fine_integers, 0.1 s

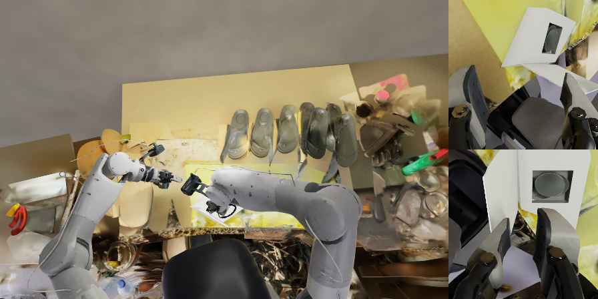R 389 -4 151, 13 18 -97, 79 -61 0, 20. L 508 137 122, 0 -72 -70, -22 -68 70, 69. Camera 22 -23 1226, 48 -3 -88, -10 -100 -2
38943,-419,15056,-27172,-13273,-3029,2040,50805,13710,12236,23295,-2639,1064,6947

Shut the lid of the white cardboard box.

36382,1835,15692,-27379,-12958,-3188,352,50791,13690,12231,23313,-2643,1066,6976
